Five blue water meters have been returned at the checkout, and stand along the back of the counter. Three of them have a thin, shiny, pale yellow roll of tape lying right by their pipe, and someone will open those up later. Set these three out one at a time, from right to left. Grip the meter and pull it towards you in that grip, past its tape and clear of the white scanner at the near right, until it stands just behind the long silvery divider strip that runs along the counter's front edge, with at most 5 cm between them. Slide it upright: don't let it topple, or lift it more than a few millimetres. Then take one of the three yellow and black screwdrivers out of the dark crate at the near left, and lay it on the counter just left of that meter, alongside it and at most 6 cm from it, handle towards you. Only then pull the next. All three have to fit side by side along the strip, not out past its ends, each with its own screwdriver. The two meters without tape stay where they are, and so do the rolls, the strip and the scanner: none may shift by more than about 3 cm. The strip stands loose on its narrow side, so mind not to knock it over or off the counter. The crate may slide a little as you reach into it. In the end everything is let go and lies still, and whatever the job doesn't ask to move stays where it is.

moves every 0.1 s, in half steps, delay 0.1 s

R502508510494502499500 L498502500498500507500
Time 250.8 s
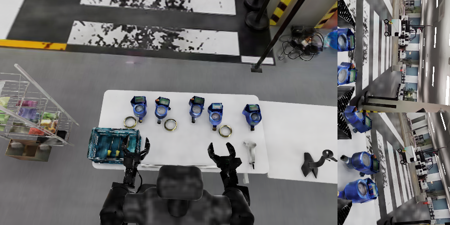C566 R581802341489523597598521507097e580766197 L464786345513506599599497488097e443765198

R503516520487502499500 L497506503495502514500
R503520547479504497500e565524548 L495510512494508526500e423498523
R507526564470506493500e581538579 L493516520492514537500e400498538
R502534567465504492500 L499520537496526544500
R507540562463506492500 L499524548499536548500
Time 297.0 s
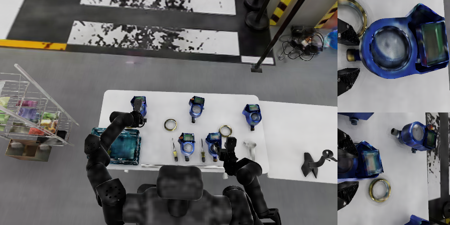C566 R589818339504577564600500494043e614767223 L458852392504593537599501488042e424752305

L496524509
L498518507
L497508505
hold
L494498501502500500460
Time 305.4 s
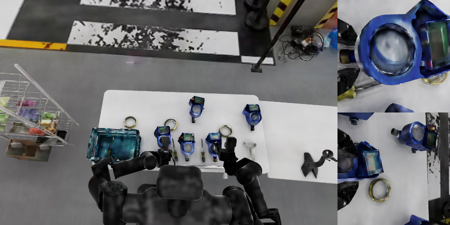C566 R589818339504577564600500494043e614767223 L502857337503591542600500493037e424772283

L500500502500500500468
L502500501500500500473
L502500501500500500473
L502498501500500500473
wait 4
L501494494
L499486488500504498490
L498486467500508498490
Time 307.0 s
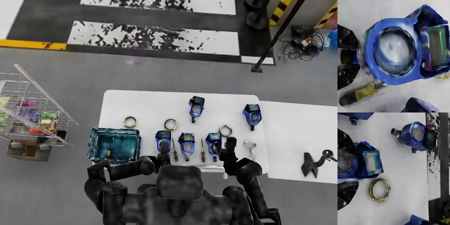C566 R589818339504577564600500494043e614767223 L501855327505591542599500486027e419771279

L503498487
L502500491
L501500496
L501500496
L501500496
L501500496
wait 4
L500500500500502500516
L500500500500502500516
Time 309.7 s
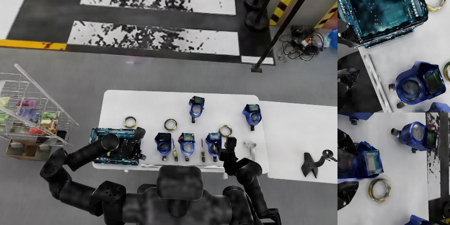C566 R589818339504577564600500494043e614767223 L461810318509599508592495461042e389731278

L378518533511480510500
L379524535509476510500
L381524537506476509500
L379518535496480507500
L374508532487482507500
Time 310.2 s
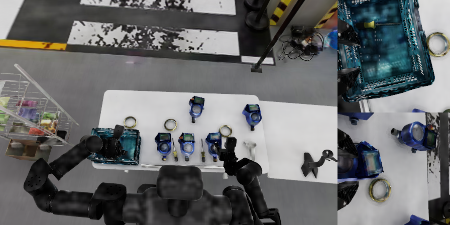C566 R589818339504577564600500494043e614767223 L432815325500599514597504476042e383720267

L387498527478488503500
L404492519473494498500
L430498517479496497500
L448506515487498499500
L471512507494500499500
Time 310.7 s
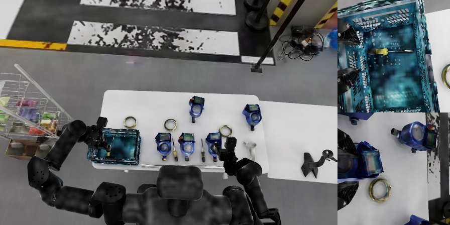C566 R589818339504577564600500494043e614767223 L409816329498600495598501481042e385724273

L483510506
L491506504
L494502501
hold
L497498503
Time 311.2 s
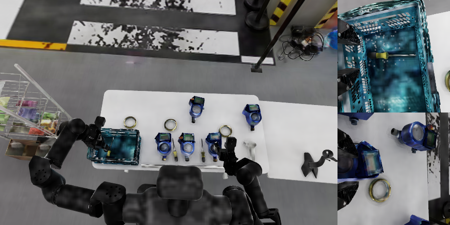C566 R589818339504577564600500494043e614767223 L406818329499600493598500481042e386725275

hold
hold
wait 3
L500516500
L498532499
L501562494498498499500
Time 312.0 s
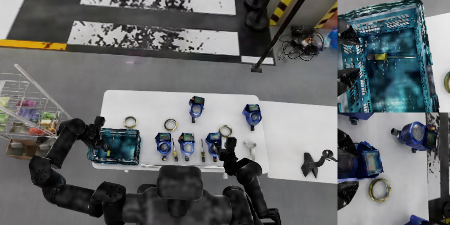C566 R589818339504577564600500494043e614767223 L405820330498600494598501481042e386726275

L498584492
L500606490
L499616488
L504608489
L502594489
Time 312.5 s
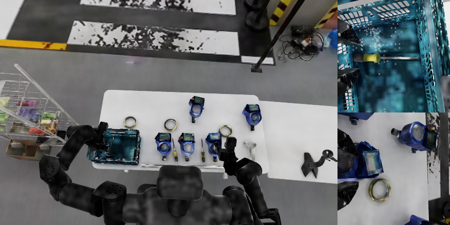C566 R589818339504577564600500494043e614767223 L405843330499600494598500481042e389734277

L501568494
L500550492
L499532496
L499524494
L499512496
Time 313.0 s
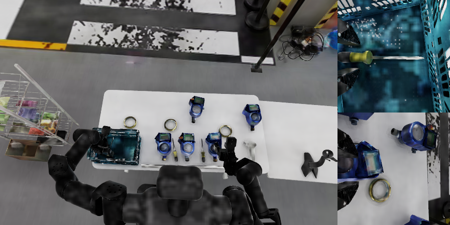C566 R589818339504577564600500494043e614767223 L405857329499600493598500482042e393741279

L499506496
L501502498500500500460
L501502498500500500460
L501502498500500500467
L501502498500500500480
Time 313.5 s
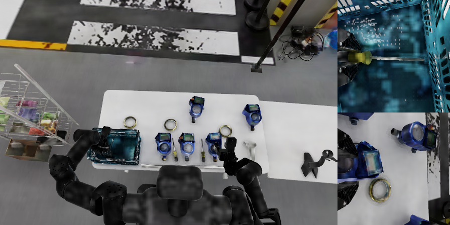C566 R589818339504577564600500494043e614767223 L405858329498600493598500482020e393742280

L501502498500500500480
L501500498500500500480
hold
hold
hold
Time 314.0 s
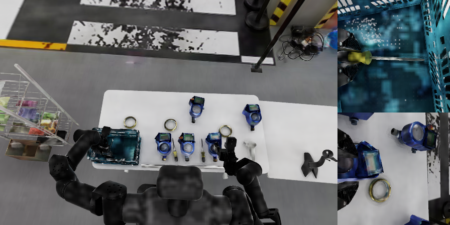C566 R589818339504577564600500494043e614767223 L405858329498600493598501482020e393741279

hold
L501484498
L500468498
L491434506500510500490
L489406513502518500490
L490388519504520501490
L491382514504522501490
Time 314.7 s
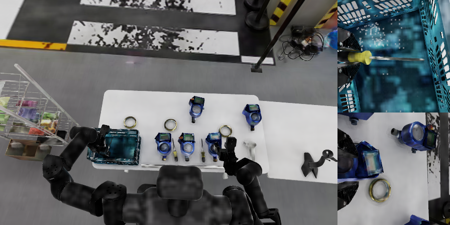C566 R589818339504577564600500494043e614767223 L404844327499600492597499474020e390735277

L497392513504514499490
L499402513
L517418512510498500490
L532426515516494500490
L565442513526490498490
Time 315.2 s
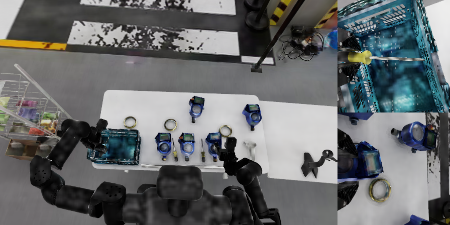C566 R589818339504577564600500494043e614767223 L407820328499600496595500468020e385724273

L592452513534486496490
L613470500530482497490
L624484493524480496490
L631492487515482492490
L629490488508482490490
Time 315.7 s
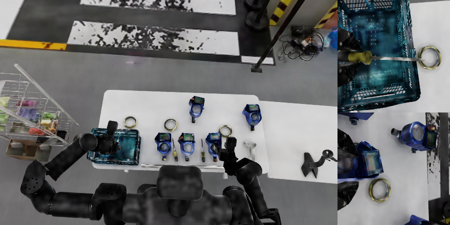C566 R589818339504577564600500494043e614767223 L432811330500598520599502486020e382718265

L629486488502488483490
L626480486499496480490
L610498486497494488490
L603518484495490497490
L591552478490488502490
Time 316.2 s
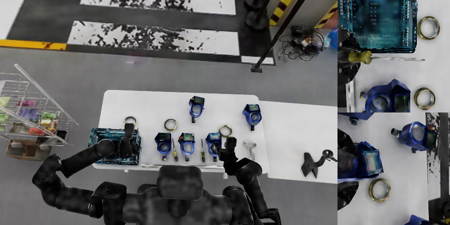C566 R589818339504577564600500494043e614767223 L462810327509597521600492496020e387730273

L584572480489488507490
L556596493483494506490
L540608503480502501490
L507620521481508496490
L498622525480512493490
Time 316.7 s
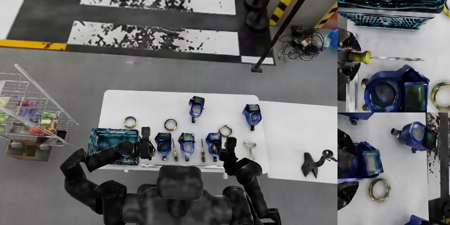C566 R589818339504577564600500494043e614767223 L479831324508599507600492500020e401750284

L484610528485508495490
L488596526488506495490
L489572515493504498490
L491552513498502500490
L498532507
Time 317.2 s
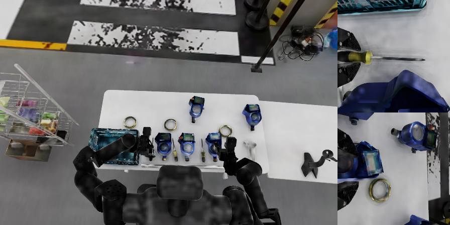C566 R589818339504577564600500494043e614767223 L479855328514599495599486494020e409756289

L497524505
L499512502
L499504502
hold
hold
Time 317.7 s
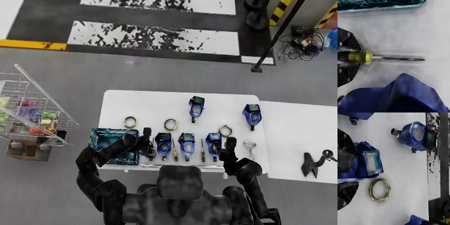C566 R589818339504577564600500494043e614767223 L479859328514599495599486493020e411757290

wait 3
L499500502500500500514
L499500502500500500514
L499500502500500500512
L500500502500500500506
hold
hold
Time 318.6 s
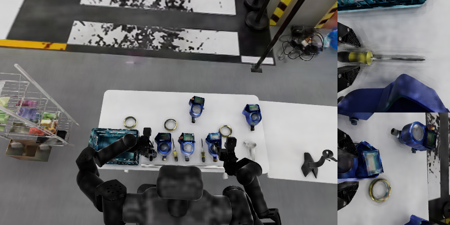C566 R589818339504577564600500494043e614767223 L479859328514599495599486493033e411757290

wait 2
L498484500
L498470500
L503452495504502501500
L507444488507502502500
L523442468511504504500
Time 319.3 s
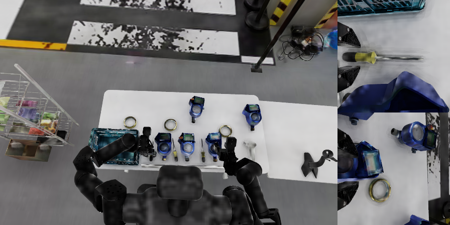C566 R589818339504577564600500494043e614767223 L478853327512599496599488493033e409756289

L532446455514504507500
L533450457511504504500
L524454472509504502500
L501446504506500499500
L493434522502496493500
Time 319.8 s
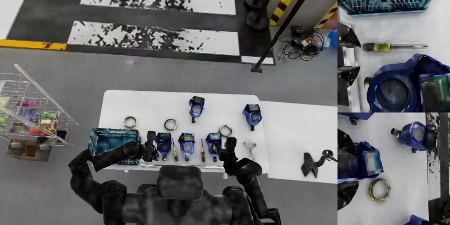C566 R589818339504577564600500494043e614767223 L483840320508600505599493489033e405754285

L485422549509494494509
L493414555513496493509
L489430550511498493507
L479448548509498496500
L473468535507498496500
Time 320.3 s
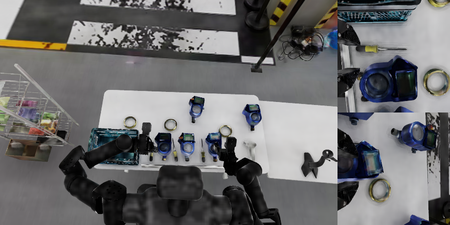C566 R589818339504577564600500494043e614767223 L480823330513598512599488492041e399747286

L474476529505496497500
L481482515504498499500
L492482508
L499488502e494484501
L499494502e495488503
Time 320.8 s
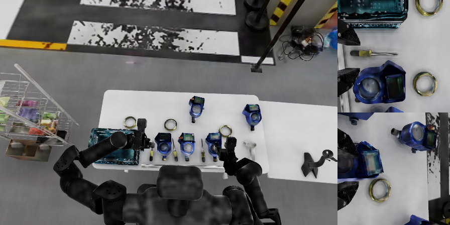C566 R589818339504577564600500494043e614767223 L476818335515598515599486493042e396742285

hold
hold
hold
hold
hold
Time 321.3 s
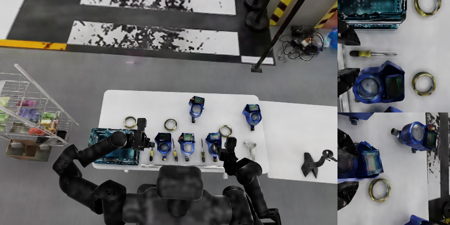C566 R589818339504577564600500494043e614767223 L476817336515598516599486493042e396741285

hold
hold
hold
hold
hold
